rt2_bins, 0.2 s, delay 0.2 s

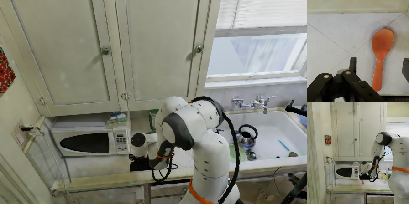R 472 -23 67, 27 -22 -94, 57 82 -3, 61. Camera -132 365 1077, 62 -49 -61, -62 -78 0

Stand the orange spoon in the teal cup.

0 128 127 128 128 128 128 80
